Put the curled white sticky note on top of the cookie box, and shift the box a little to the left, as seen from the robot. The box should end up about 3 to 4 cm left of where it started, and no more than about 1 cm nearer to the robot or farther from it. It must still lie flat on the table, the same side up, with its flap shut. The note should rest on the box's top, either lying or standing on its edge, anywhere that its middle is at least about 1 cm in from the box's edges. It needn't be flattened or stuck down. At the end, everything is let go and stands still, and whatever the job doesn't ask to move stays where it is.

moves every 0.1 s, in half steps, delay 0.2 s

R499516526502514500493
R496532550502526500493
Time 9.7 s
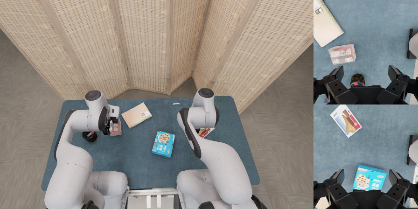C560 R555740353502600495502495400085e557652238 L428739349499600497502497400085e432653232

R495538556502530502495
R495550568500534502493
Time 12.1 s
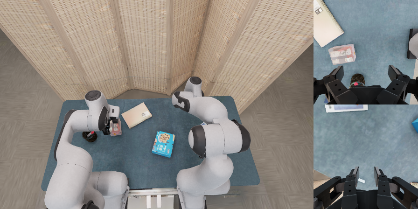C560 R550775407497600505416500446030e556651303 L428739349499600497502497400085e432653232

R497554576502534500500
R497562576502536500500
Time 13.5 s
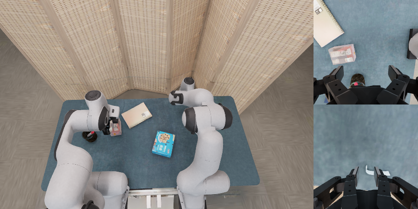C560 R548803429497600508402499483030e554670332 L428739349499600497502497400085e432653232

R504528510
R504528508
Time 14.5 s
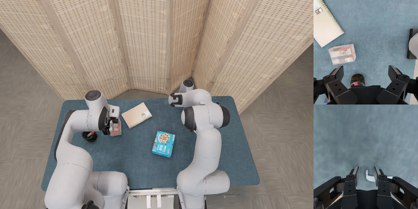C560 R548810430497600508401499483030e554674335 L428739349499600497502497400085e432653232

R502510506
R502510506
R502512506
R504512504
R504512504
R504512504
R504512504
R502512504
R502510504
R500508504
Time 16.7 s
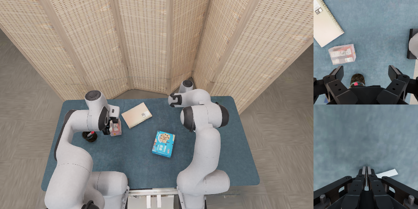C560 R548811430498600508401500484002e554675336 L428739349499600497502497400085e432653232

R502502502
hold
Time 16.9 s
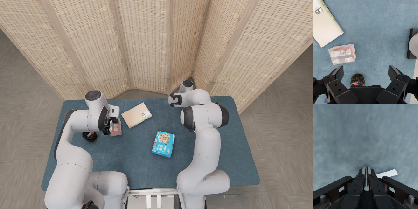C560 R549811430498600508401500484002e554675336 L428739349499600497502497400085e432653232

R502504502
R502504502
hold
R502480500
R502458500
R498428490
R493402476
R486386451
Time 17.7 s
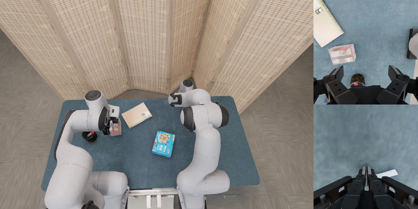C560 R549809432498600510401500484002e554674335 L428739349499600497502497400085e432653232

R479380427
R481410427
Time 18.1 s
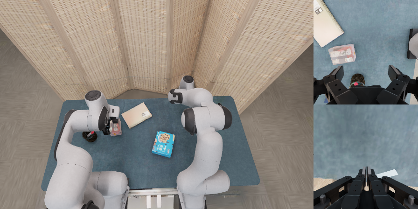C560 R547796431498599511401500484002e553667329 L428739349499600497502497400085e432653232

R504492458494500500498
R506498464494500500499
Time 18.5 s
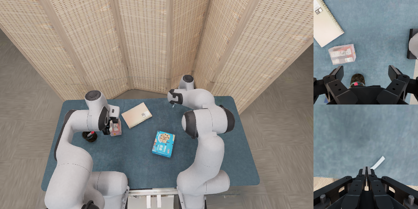C560 R546792427498599510401500484002e553663324 L428739349499600497502497400085e432653232

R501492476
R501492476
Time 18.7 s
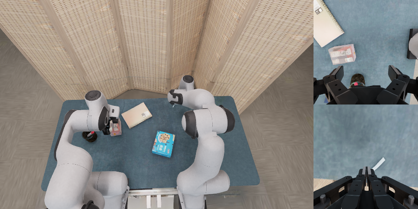C560 R546792427498599510401500484002e553663324 L428739349499600497502497400085e432653232

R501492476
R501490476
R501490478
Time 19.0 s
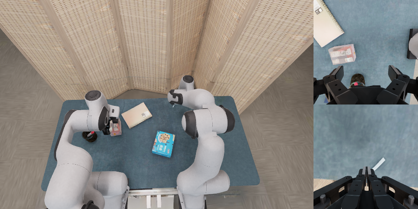C560 R546792426498599510401500484002e553663324 L428739349499600497502497400085e432653232

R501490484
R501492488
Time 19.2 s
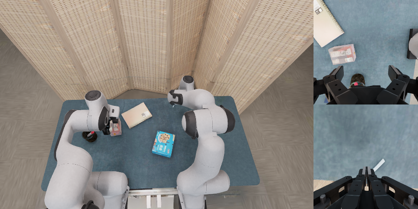C560 R546792425498600510401500484002e553663324 L428739349499600497502497400085e432653232

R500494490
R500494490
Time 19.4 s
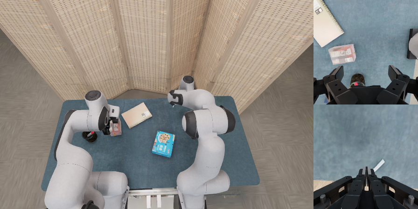C560 R546791425498600510401500484002e553662323 L428739349499600497502497400085e432653232

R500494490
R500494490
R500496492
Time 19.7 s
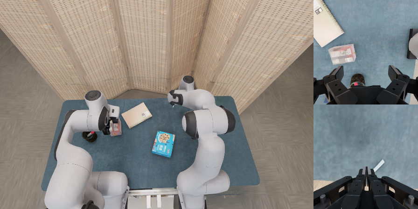C560 R546791425498600510401500484002e553662323 L428739349499600497502497400085e432653232

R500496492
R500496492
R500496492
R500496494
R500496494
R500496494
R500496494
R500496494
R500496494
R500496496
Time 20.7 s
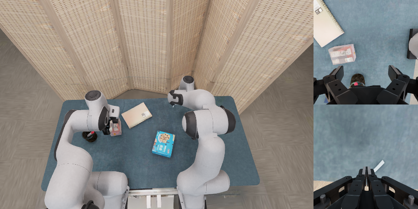C560 R546791424498600509401500484002e553662323 L428739349499600497502497400085e432653232

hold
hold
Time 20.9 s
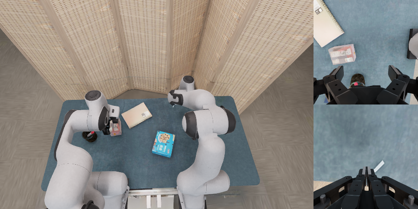C560 R546791424498600509401500484002e553662323 L428739349499600497502497400085e432653232

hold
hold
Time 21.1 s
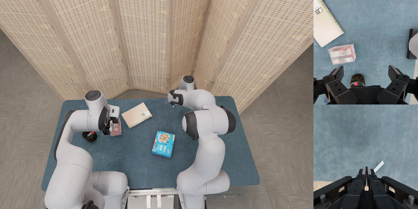C560 R546791424498600509401500484002e553662323 L428739349499600497502497400085e432653232

R484514509500514500514
R469526519500530500512
R455540528500544500523
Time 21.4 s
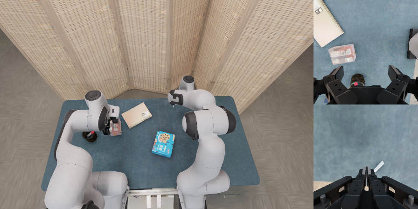C560 R546791424498600509401500485003e553662322 L428739349499600497502497400085e432653232

R446552538500550500514
R450564546500552500524
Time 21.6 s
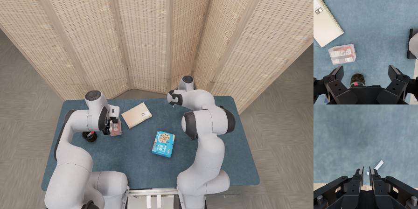C560 R544791424499600508400500492013e552662323 L428739349499600497502497400085e432653232

R458572550502552500516
R474560547502538498511
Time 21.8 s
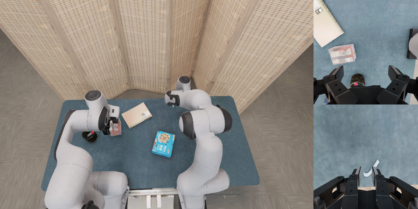C560 R539794424500600508400500507026e548664325 L428739349499600497502497400085e432653232

R486560541504534498506e450552544
R492556538504532500500e448550536
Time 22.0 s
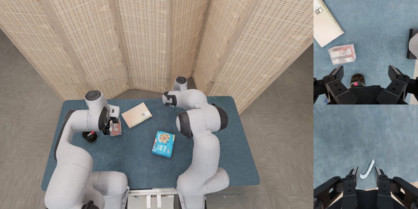C560 R537797425501600507401500516035e546666327 L428739349499600497502497400085e432653232

R494552536506532498500
R494546534506524498500
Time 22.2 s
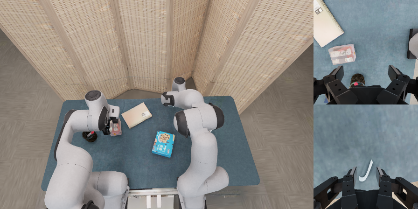C560 R536801426501600506404500526038e543669329 L428739349499600497502497400085e432653232

R494544534506516498500
R497540532506510498500e461540522
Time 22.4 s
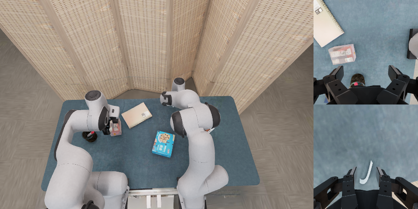C560 R536803426502600505405500531038e541670330 L428739349499600497502497400085e432653232

R501538530506506498500e457540520
R499536530506502498500
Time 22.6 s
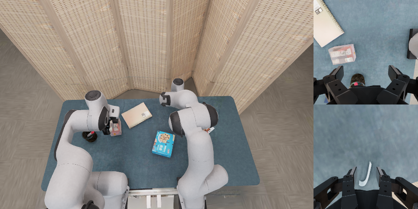C560 R535805427502600505406500535038e539672331 L428739349499600497502497400085e432653232

R497538528506500498500
R499536528506498498500
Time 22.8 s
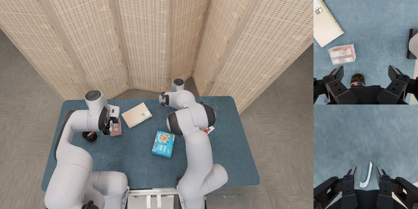C560 R536807427502600505407500538038e536673331 L428739349499600497502497400085e432653232

R503532528506498498500e473534517
R503524528506498496500e473530515
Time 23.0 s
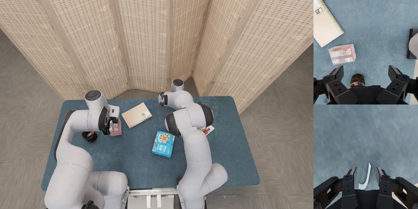C560 R535808427502600505407500538038e535674332 L428739349499600497502497400085e432653232

R503520528506498496500
R499518526506496496500
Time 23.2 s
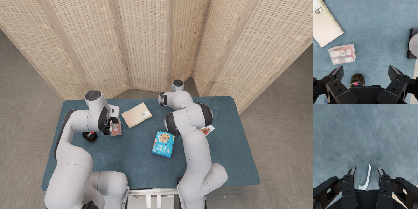C560 R536809427502600505408500538038e534675332 L428739349499600497502497400085e432653232

R499518524506496498500
R501518524506498498500
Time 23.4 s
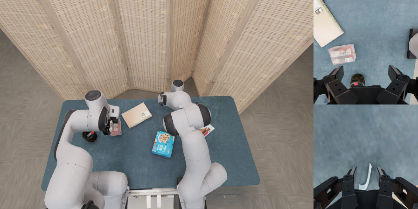C560 R535809427502600505408500538038e533675332 L428739349499600497502497400085e432653232

R503518524506498498500
R503518524506498498500
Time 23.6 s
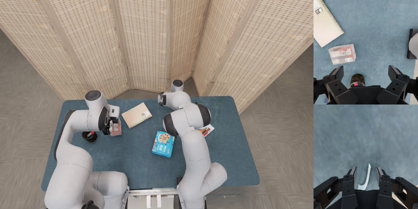C560 R535809427502600505407500538038e533675332 L428739349499600497502497400085e432653232

R501518524506498498500
R501518524506498498500
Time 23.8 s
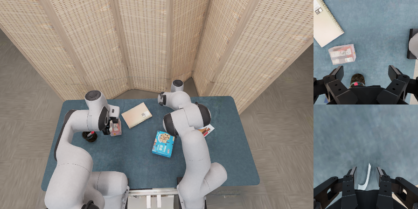C560 R535809427502600505408500538038e533676332 L428739349499600497502497400085e432653232

R501518524506498498500
R501518524506498498500
R501518524506496498500
R501516520
R501514514
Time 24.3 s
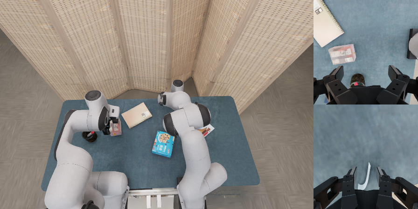C560 R535810428502600506408500538038e533676332 L428739349499600497502497400085e432653232

R500508510
R500504510
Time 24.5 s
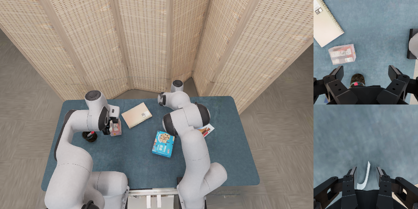C560 R535811429503600507407500537038e532677333 L428739349499600497502497400085e432653232

R500504508
R500504508
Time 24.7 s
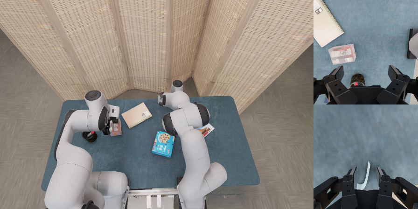C560 R535811429503600507407500537038e532677333 L428739349499600497502497400085e432653232

R500504508
R500504508
R500504508
R500504506
R500504506
R500504506
R500504506
R500504506
R500504504
R500504504
R500502504
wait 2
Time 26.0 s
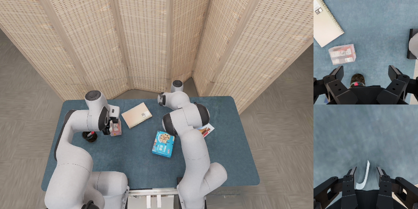C560 R535811430503600508407500537038e532678334 L428739349499600497502497400085e432653232

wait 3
R500502502500500500462
R500502500500500500462
R500502500500500500465
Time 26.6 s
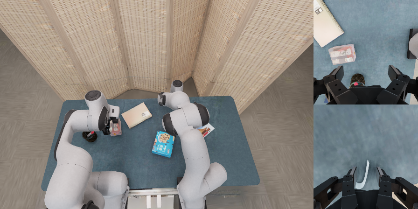C560 R535811430503600508407500537036e532678334 L428739349499600497502497400085e432653232

R500500500500500500475
R500500500500500500484
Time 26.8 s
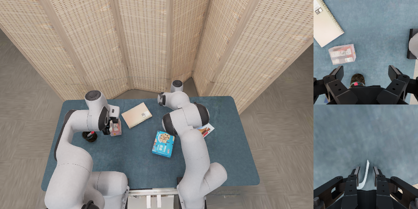C560 R535812430503600508407500537021e532678334 L428739349499600497502497400085e432653232

R500500500500500500493
hold
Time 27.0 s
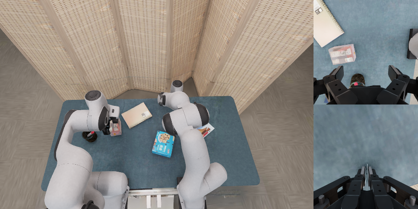C560 R535812430503600508407500537004e532678334 L428739349499600497502497400085e432653232

hold
hold
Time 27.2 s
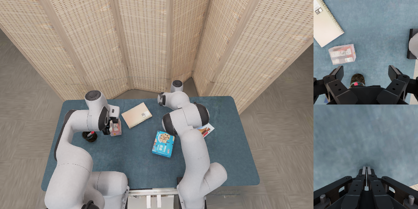C560 R535812430503600508407500537002e532678334 L428739349499600497502497400085e432653232

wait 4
R500478500
R500456500
R498426490
R495400476e491440442
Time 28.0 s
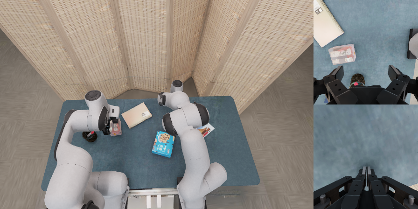C560 R535811431503600508407500537002e532678334 L428739349499600497502497400085e432653232

R490384448e490422419
R484380421494500500499
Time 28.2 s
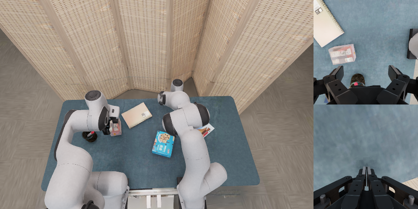C560 R536806433503599511407499537002e531676332 L428739349499600497502497400085e432653232

R482412421492502502499
R489446429492502504499
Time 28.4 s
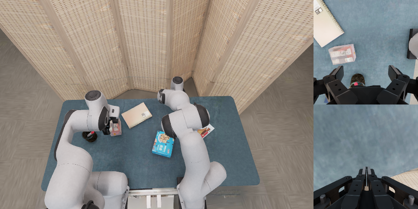C560 R535798432505599512407500536002e530672327 L428739349499600497502497400085e432653232

R501476444492504502499
R508492456492504500499
